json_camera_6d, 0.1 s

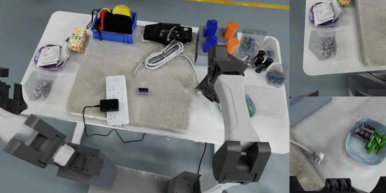R 245 1 829, 29 16 95, 71 62 -32, 45. L -456 32 757, 14 -15 98, 97 20 -11, 73. Camera 873, 0 -42 -91
{"right": {"position": [0.245, 0.001, 0.829], "rotation": [0.640, -0.765, -0.068, 0.713, 0.624, -0.319], "gripper": 0.045}, "left": {"position": [-0.456, 0.032, 0.757], "rotation": [0.181, -0.968, -0.172, 0.974, 0.201, -0.108], "gripper": 0.073}}

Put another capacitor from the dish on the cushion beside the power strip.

{"right": {"position": [0.203, 0.004, 0.833], "rotation": [0.538, -0.842, -0.036, 0.809, 0.527, -0.259], "gripper": 0.000}, "left": {"position": [-0.456, 0.032, 0.757], "rotation": [0.180, -0.969, -0.171, 0.974, 0.200, -0.110], "gripper": 0.073}}
